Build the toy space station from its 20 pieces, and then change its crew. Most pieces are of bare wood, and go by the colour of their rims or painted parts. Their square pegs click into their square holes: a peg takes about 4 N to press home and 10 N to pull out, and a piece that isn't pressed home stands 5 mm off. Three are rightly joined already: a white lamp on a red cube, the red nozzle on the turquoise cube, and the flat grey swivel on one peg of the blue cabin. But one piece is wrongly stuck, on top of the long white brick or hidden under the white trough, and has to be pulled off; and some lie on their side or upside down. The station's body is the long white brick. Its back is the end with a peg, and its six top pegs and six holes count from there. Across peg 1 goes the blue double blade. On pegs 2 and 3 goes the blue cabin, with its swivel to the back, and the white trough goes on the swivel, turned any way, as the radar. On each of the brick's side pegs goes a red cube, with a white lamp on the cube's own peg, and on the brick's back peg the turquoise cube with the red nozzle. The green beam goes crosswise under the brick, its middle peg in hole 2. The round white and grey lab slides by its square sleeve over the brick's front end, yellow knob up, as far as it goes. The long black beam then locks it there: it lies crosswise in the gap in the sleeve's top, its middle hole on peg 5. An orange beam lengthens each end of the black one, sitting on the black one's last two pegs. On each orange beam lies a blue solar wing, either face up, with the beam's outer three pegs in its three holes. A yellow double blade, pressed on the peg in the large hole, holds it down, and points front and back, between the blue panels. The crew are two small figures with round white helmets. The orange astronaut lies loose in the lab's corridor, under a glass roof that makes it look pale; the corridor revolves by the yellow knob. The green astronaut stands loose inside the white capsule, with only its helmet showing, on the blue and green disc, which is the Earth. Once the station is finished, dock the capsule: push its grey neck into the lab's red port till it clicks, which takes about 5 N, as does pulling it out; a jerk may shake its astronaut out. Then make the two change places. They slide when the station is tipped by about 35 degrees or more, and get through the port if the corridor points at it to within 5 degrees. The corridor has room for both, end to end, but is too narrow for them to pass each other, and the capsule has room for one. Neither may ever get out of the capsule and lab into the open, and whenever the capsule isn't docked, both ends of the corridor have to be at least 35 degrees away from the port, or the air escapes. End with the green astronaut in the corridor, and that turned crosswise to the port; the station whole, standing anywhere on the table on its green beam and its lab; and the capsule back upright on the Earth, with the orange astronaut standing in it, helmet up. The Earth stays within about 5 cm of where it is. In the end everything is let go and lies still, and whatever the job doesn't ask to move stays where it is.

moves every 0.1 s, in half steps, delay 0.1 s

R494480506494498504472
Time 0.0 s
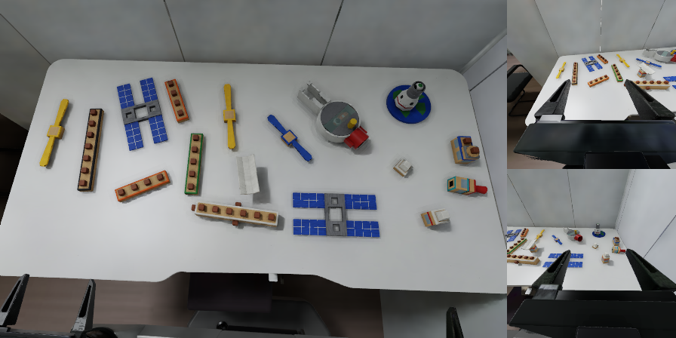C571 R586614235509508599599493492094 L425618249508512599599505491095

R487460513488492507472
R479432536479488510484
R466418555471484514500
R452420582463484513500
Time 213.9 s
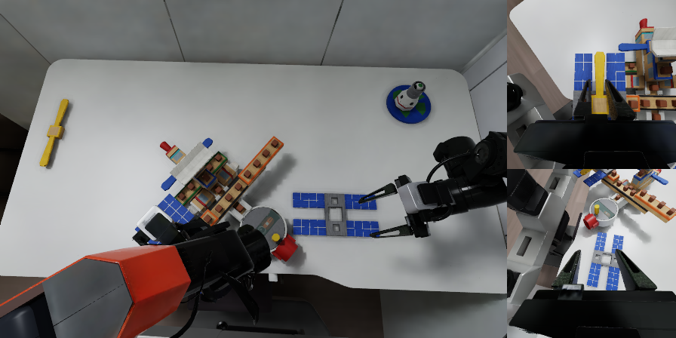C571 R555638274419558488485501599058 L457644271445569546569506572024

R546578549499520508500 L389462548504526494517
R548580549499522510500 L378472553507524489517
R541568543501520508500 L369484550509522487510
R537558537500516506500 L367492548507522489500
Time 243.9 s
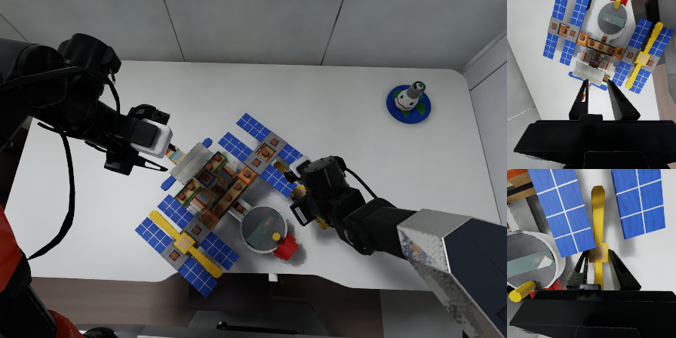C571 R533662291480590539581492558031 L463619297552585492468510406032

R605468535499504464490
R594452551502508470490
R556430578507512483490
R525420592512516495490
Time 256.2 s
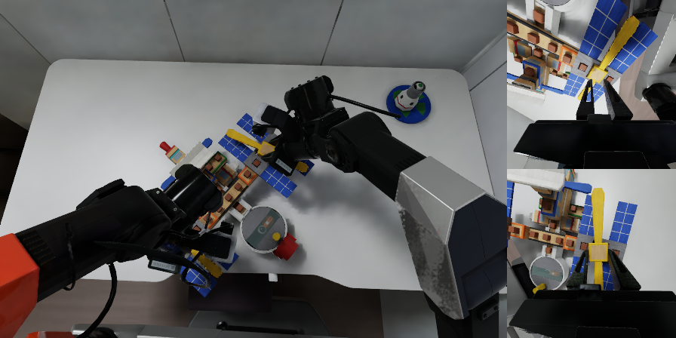C571 R508642311449582525545501589030 L467641263499600500478499402019

R498482506
R498492504
hold
hold
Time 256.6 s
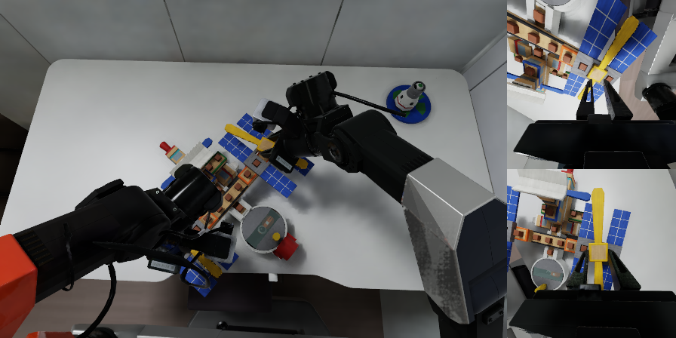C571 R508640312448581527546500589030 L467641263499600500478500402019

hold
hold
R502498500498512496490
R502494500498522494490
R498498496497530490490
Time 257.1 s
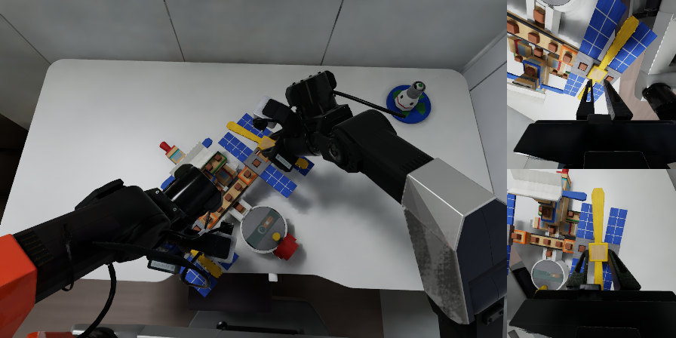C571 R509640313452582530553500585030 L467641263499600500478500402019

R496504494497536488490
R495522492497520492490
R495534492
R502526496
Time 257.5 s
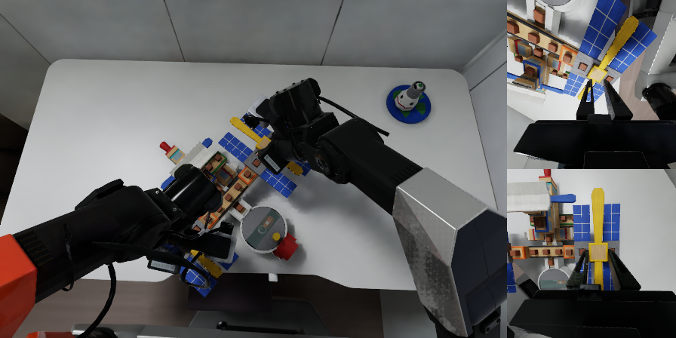C571 R508642312461584536565498576030 L467641263499600500478500402019

R504516498
R502506500
hold
hold
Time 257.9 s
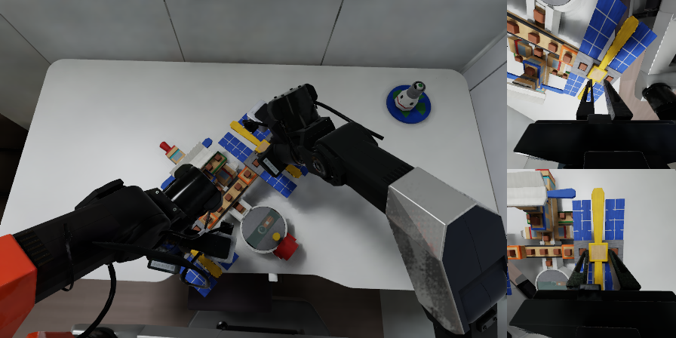C571 R508644312461585536565498576030 L467641263499600500478500402019

R506510500
R508516499
R510516497
R506510500
R502508500
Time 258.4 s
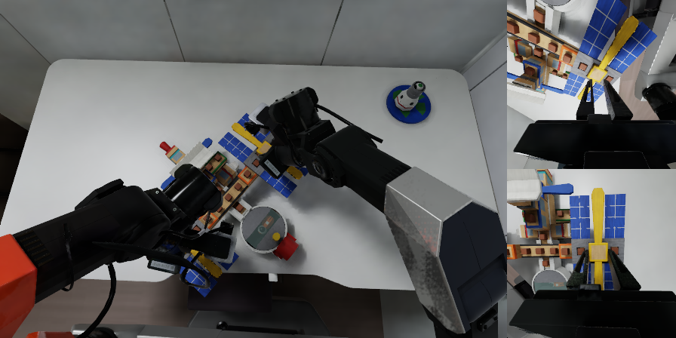C571 R509646312462585536566498575030 L467641263499600500478500402019

R500506498
R498506496
R504508496
R508508499
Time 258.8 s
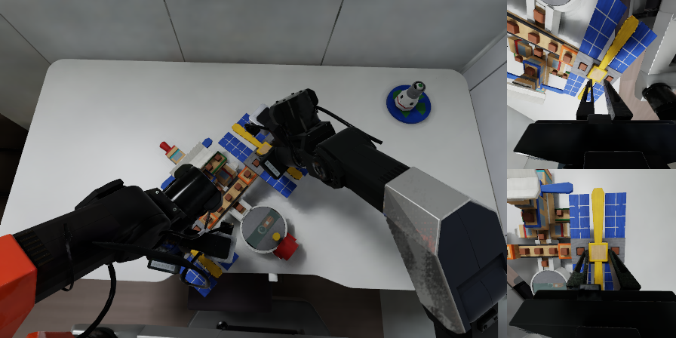C571 R509647312461585536566498575030 L467641263499600500478500402019

R502508500
R498506500
R498506500
R498506498
R500504498
R500504498
R500504500
R500504500
R502504500
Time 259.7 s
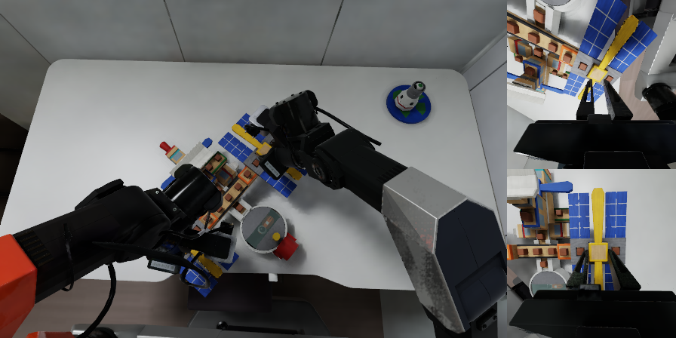C571 R508647312461585536565498576031 L467641263499600500478500402019

hold
hold
R500502500498500500514
R500502500498500500512
R500502500498500500508
